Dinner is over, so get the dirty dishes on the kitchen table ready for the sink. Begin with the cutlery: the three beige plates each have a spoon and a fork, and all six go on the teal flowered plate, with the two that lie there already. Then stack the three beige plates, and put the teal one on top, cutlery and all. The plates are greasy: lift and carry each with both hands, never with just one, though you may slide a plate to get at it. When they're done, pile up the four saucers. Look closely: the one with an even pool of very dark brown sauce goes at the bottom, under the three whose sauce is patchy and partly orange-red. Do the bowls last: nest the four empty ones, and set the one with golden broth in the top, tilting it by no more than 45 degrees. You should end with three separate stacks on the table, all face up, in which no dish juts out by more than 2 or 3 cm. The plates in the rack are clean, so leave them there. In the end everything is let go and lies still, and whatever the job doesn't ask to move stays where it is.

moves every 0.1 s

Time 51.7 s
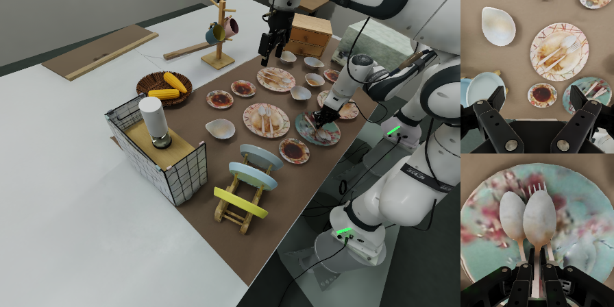C554 R627676422501600501400501494015e728558458 L545599417504600493566503575088e623550338

R501500500500500500512
hold
R500488500
R500476500
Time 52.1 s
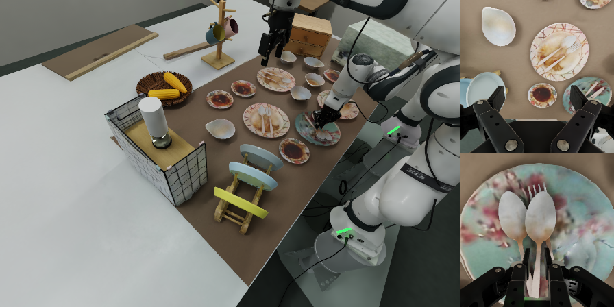C554 R627675422501600501400501494022e729558458 L545599417504600493566503575088e623550338

R502464502
R502455503500501500500
R515465523500505500509
R527478542500509500509
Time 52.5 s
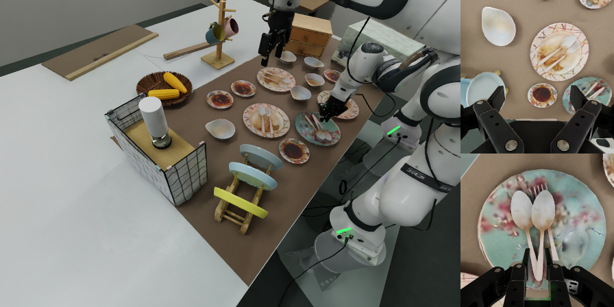C554 R629664425501600501400501497027e736554458 L545599417504600493566503575088e623550338

R539493561500512500507
R548501571500514500500
R551502574500515501500
R552501572500515502500
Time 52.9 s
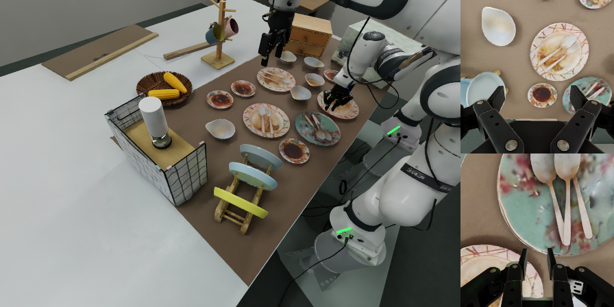C554 R642664445504600500401504511030e748548460 L545599417504600493566503575088e623550338

R552500571501515503500
R551499569501515504500
R549501568501515504500
R547503567501515504500
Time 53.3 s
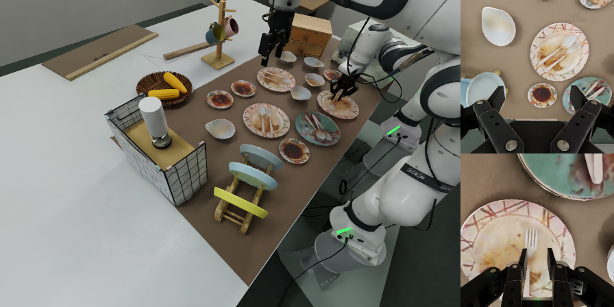C554 R657665466504600500404504528030e762545459 L545599417504600493566503575088e623550338

R534514549501511503500
R521524532501507503500
R508521514501503503500
R499514504
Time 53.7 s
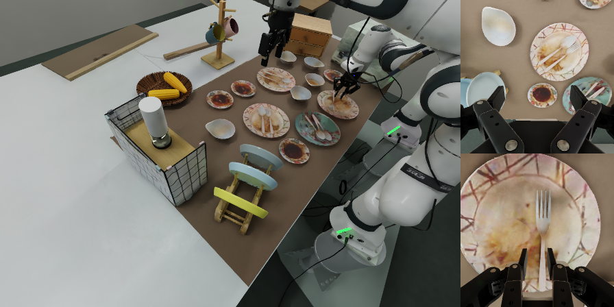C554 R666670477503600500407502535030e767544459 L545599417504600493566503575088e623550338

R494506502
R491502502
R490500502
R491500502
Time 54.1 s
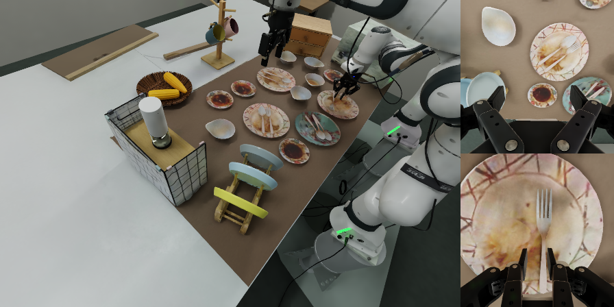C554 R666671477501600500407501535030e767544459 L545599417504600493566503575088e623550338

R492501501
R494501501
R496502501
R497501501
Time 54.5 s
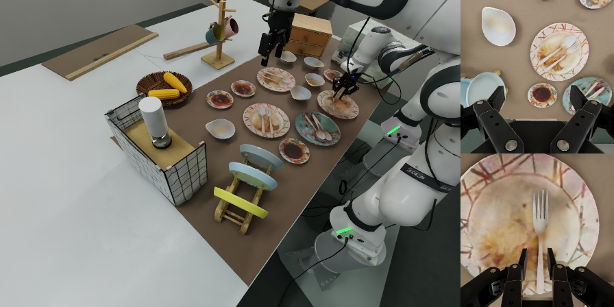C554 R665671477500600500407500536030e767544459 L545599417504600493566503575088e623550338

R497500500
R497499500
R498499500
hold
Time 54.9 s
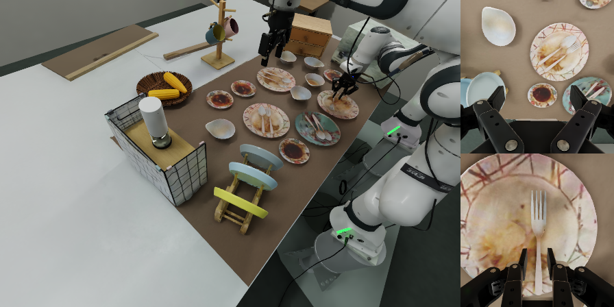C554 R664671477500600500406500535030e766544459 L545599417504600493566503575088e623550338

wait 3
R501511501
R501523501
R501526501
R501527501
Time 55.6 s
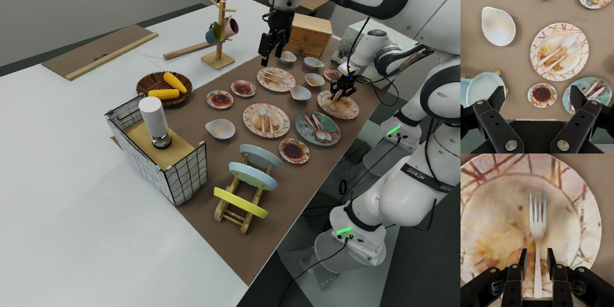C554 R664675477501600499407501535030e763545461 L545599417504600493566503575088e623550338

R502519502
R502511502
R503504502502499500470
R503501502502499501470
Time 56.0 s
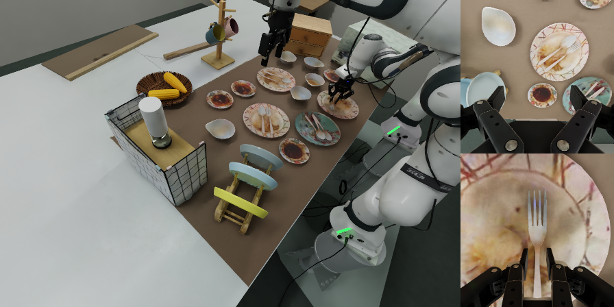C554 R664679477502600499406502535020e759545462 L545599417504600493566503575088e623550338

R503500502502500501473
R503500502502500501489
R503500502502500501490
R503500501501500501490
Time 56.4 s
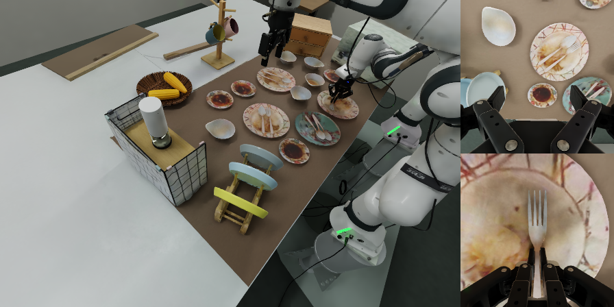C554 R663679477501600500406501534011e760545462 L545599417504600493566503575088e623550338

R504486500
R504471500
R497454492500499500490
R490441482500497499490
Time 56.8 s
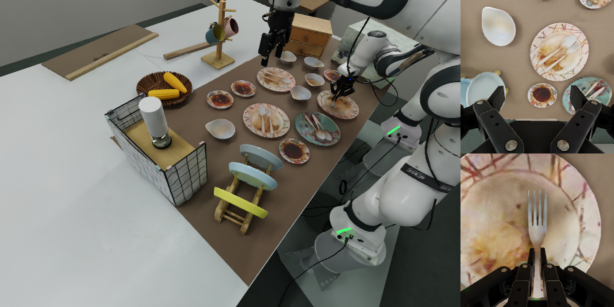C554 R663673477500600501406499534011e763545460 L545599417504600493566503575088e623550338

R473451463499493499490
R459467446499490499490
R450485433498488498490
R445497429498487497490
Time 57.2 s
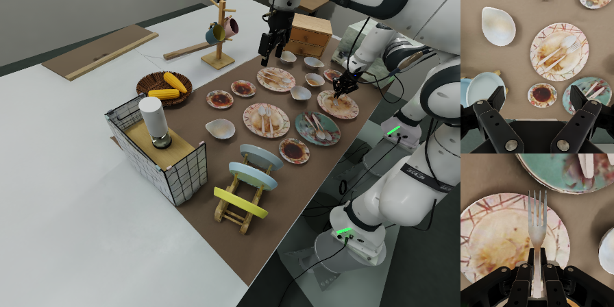C554 R655662466497600503403496526011e765544458 L545599417504600493566503575088e623550338

R441503430498487496490
R439505433498487495490
R437505434497487495490
R436504434498487495490
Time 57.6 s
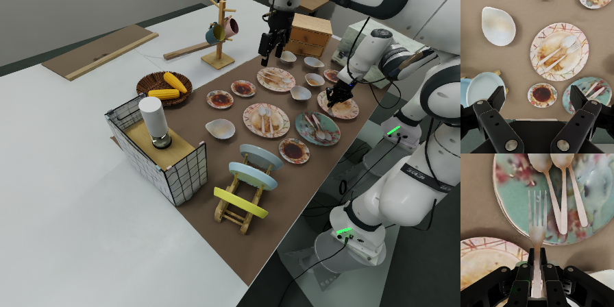C554 R638661444497600502401496509011e750548459 L545599417504600493566503575088e623550338

R437504434498487495490
R437505434498487495490
R449516447498490495490
R460527460499493496490
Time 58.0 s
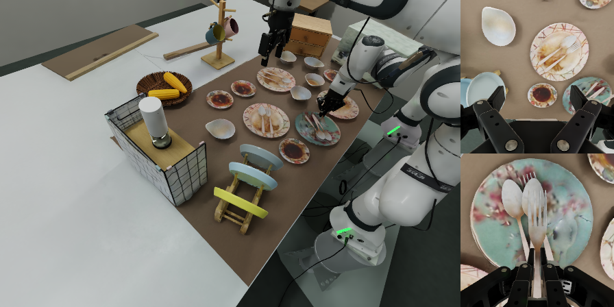C554 R623662426497600501400497496011e734555459 L545599417504600493566503575088e623550338

R474536477499496496490
R484540488500498496490
R489533493500500497490
R491526495
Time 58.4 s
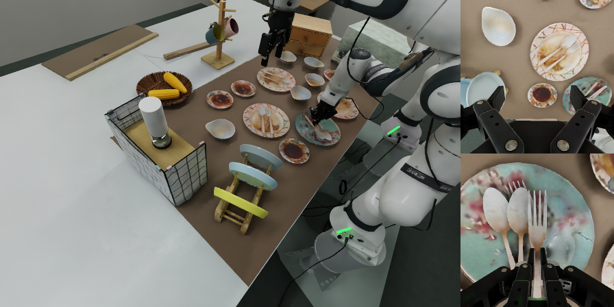C554 R620672423500600501400500494011e726560460 L545599417504600493566503575088e623550338

R493516495
R494509495
R494505496
R494504496
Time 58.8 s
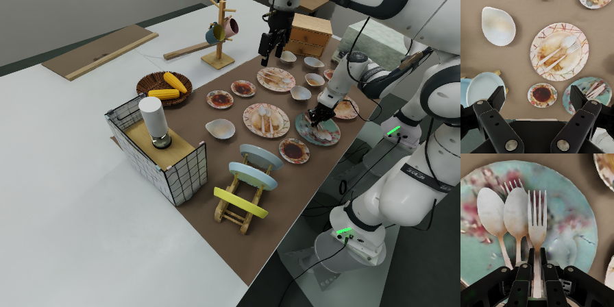C554 R620674423500600501400500494011e724561460 L545599417504600493566503575088e623550338

R494504496
R496504496
R497504498
R499503499
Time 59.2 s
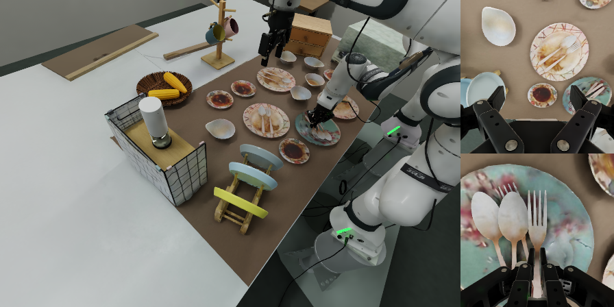C554 R618675422500600501400500494011e723562459 L545599417504600493566503575088e623550338

hold
R501499501
R502498501
R503498501
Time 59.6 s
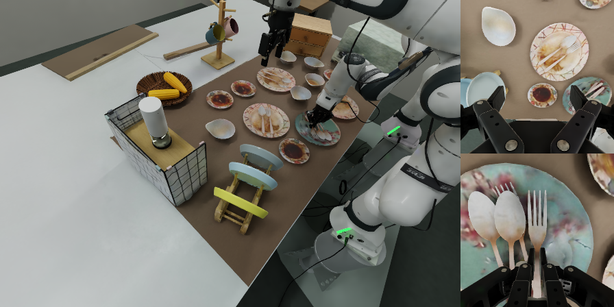C554 R618676422500600501400500494011e722563459 L545599417504600493566503575088e623550338

R503498501
R503499500
R502499500
R502499500
R502499500
R502499500499499500514
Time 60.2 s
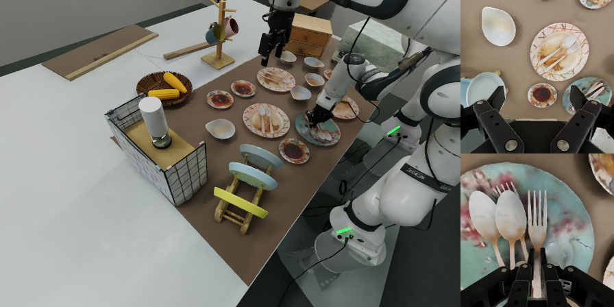C554 R618676422501600501400501494011e722563459 L545599417504600493566503575088e623550338

R502498500499499500511
R502498500499499500511
R502498500
R502486500
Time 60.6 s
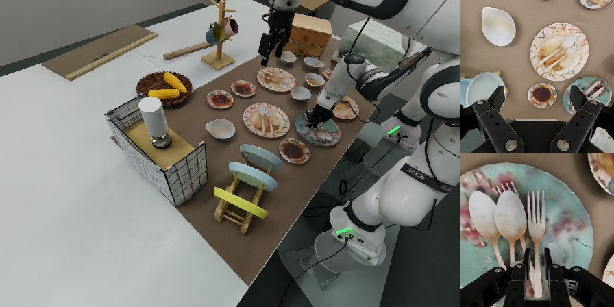C554 R618675422500600501400500494022e723563459 L545599417504600493566503575088e623550338

R502474500
R501463503499501500500
R500455505499503500500
R494467524499515500508
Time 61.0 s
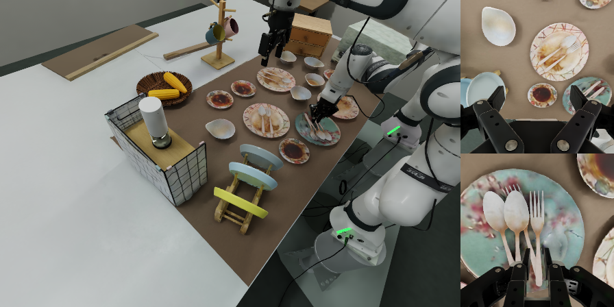C554 R618665423500600502400500496022e726560459 L545599417504600493566503575088e623550338

R488481541499526499508
R483496557499535499507
R480504564498539499500
R479506564498541500500
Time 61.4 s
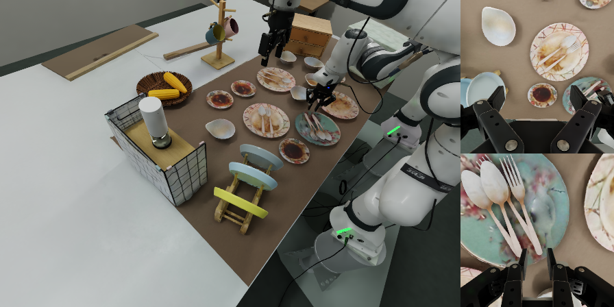C554 R615661440500600502404500528030e727559462 L545599417504600493566503575088e623550338

R477506561498542500500
R476507559499542500500
R475507558498542500500
R474508559498543499500
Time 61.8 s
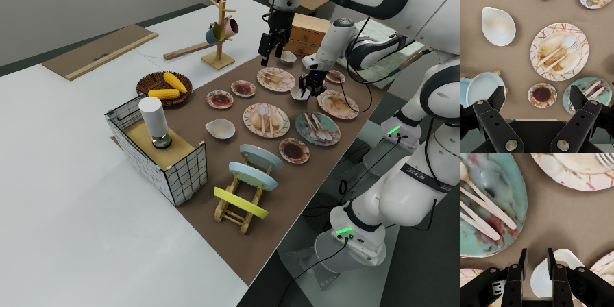C554 R610661460500600501424499565030e726560466 L545599417504600493566503575088e623550338

R474508560498543499500
R473508561499543499500
R473509560499542500500
R472509560499542500500
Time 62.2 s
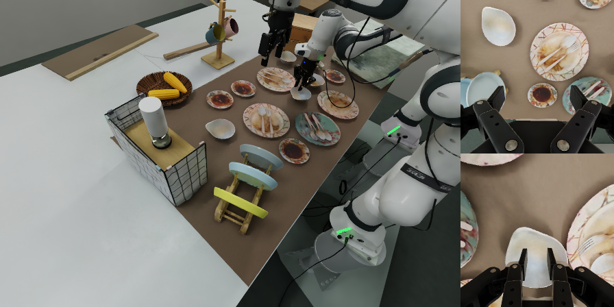C554 R605661479500600501457499590030e721564470 L545599417504600493566503575088e623550338

R472510560498542500500
R472510562498543499500
R471510563498543499500
R471510563499543499500
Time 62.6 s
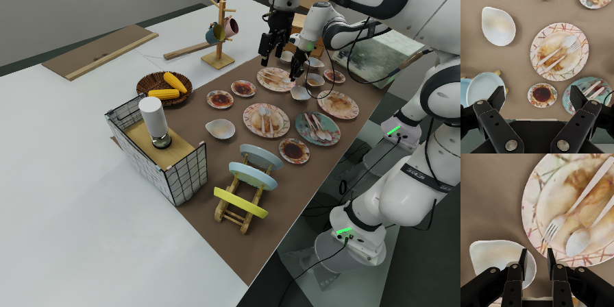C554 R600661498501600500498500600030e716571475 L545599417504600493566503575088e623550338

R470511563499542500500
R470513562499542500500
R470515562499541500500
R475527547500532500500
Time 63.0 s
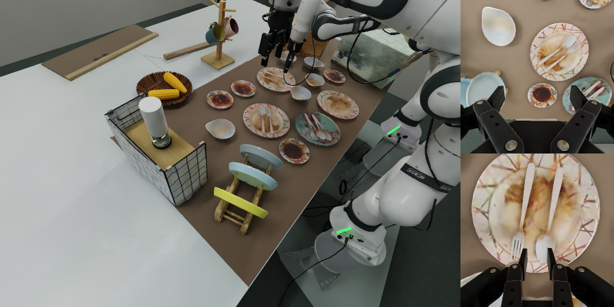C554 R595662515500600499534501594030e710579480 L545599417504600493566503575088e623550338

R478539533500522500500
R484536516500512499500
R488527506500507499500
R490515503500504500500
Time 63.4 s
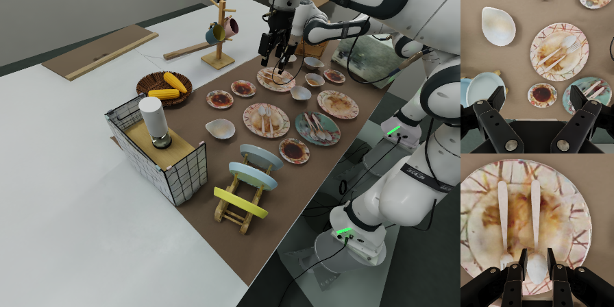C554 R592670522501600499549500587030e705589484 L545599417504600493566503575088e623550338

R493508502500503500500
R495506501
R496507501
R497508501
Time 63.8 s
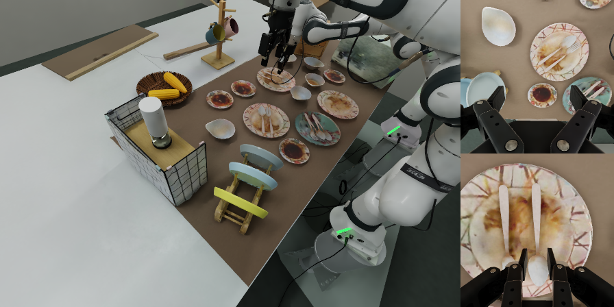C554 R591670522500600499551501586030e705591484 L545599417504600493566503575088e623550338

R497508501
R498505501
R499502501
hold
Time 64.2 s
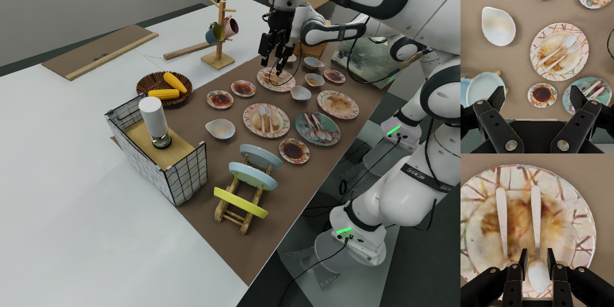C554 R590672523501600499552501586030e703593484 L545599417504600493566503575088e623550338

R501497500
R501497499
R502499499
R502499499
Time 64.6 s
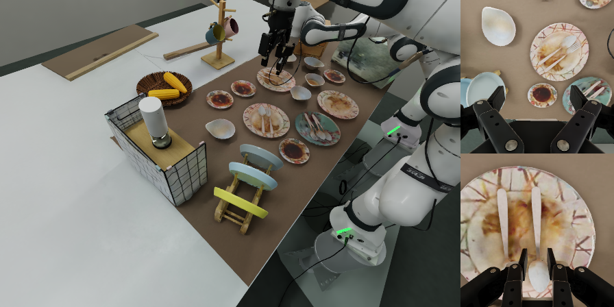C554 R590671523501600499552500586030e703593484 L545599417504600493566503575088e623550338

R502500499
R502500500
R502500500
R502500500
R503511500
R503523500
R502526500
R500525501
R497518502
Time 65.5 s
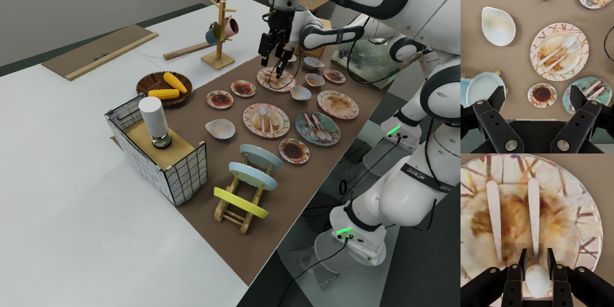C554 R591677522503600499552500586030e703594484 L545599417504600493566503575088e623550338

R496511502
R495505502501500502470
R495503502501500502470
R495503502501500502473
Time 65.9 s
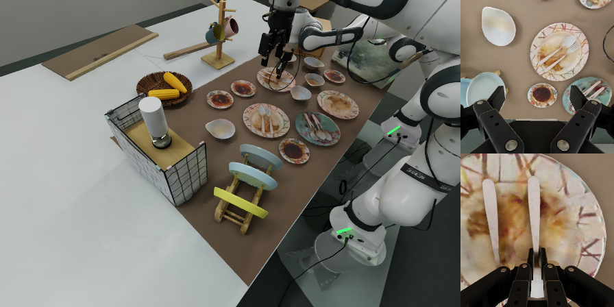C554 R591678523503600499552500586011e703594484 L545599417504600493566503575088e623550338

R495503502501500502489
R496503502500500502490
R498503501500500501490
R499488501500500501490
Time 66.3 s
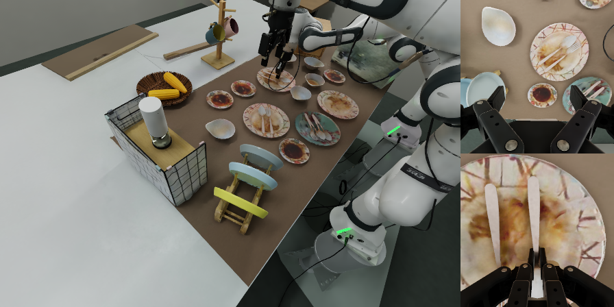C554 R590678523501600499552500586011e703594484 L545599417504600493566503575088e623550338

R499474500
R505456490500503500490
R510441479500505500490
R523449457499511499490
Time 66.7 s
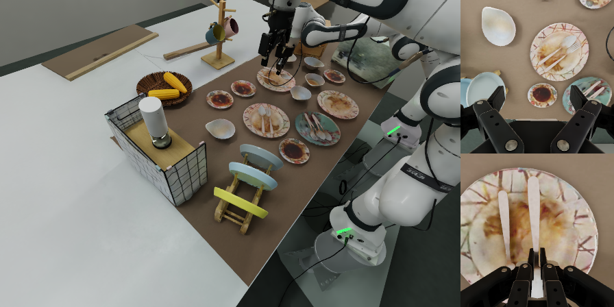C554 R589670521498600500555501584011e705590482 L545599417504600493566503575088e623550338

R535465438499515498490
R546482425499519497490
R551492421499520497490
R554496422500521498490
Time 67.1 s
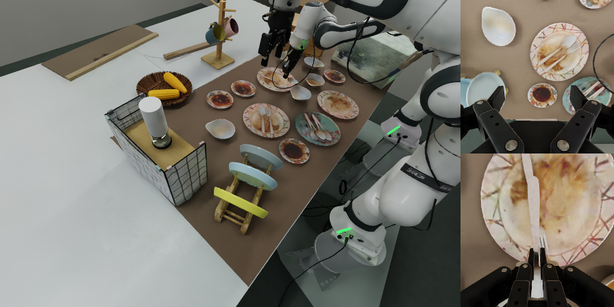C554 R596664500499600499569501572011e712575473 L545599417504600493566503575088e623550338

R555495424500521498490
R555494426500521499490
R554493427500521499490
R553492428500521500490
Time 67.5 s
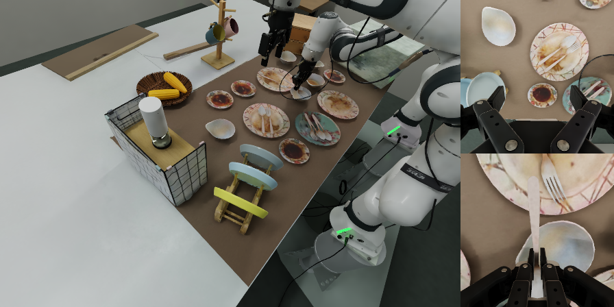C554 R607665477500600499583500555011e722564465 L545599417504600493566503575088e623550338

R551492429500521500490
R549492429501521500490
R547492429501521500490
R545492429501520500490
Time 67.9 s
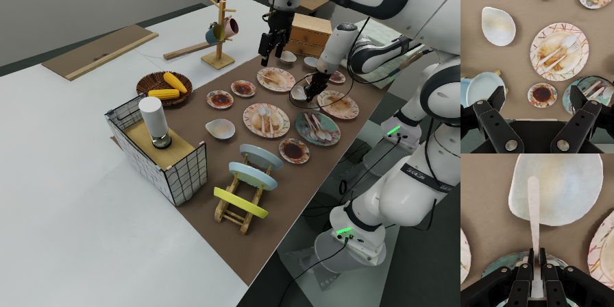C554 R619665455501600498594500535011e731557458 L545599417504600493566503575088e623550338

R544492429501520501490
R543491430502520501490
R542491431502520501490
R535499445502516501490
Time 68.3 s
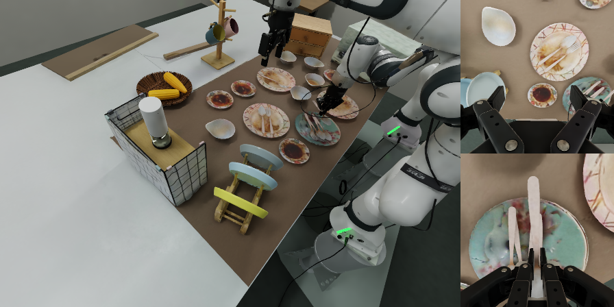C554 R631665432501600497599500514011e738553453 L545599417504600493566503575088e623550338

R527508458502512501490
R517518479502507501490
R509525493502503501490
R503522501
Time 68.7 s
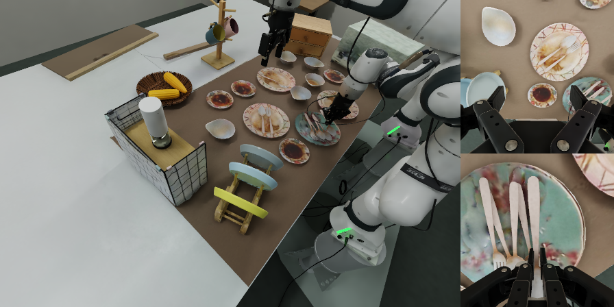C554 R636671424500600497600500505011e740552451 L545599417504600493566503575088e623550338

R500518502
R498509501
R497502501
R496497500
